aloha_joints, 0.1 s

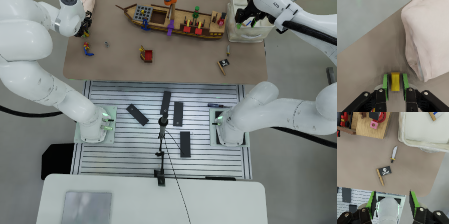R joints 50 -38 -35 -131 -21 96 16, 387 -380 253, 0 0 -100, 18 -98 0, 62. L joints -32 -3 40 -147 33 156 -76, 492 490 19, 23 24 -94, 82 -57 5, 27. Camera -240 -26 1003, 25 0 -97, 3 -100 1
[-0.556, -0.057, 0.702, -2.574, 0.584, 2.726, -1.334, 0.31, 0.868, -0.656, -0.607, -2.280, -0.364, 1.675, 0.276, 0.72]

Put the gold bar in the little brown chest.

[-0.556, -0.047, 0.703, -2.572, 0.578, 2.735, -1.329, 0.30, 0.868, -0.656, -0.607, -2.280, -0.364, 1.675, 0.276, 0.72]
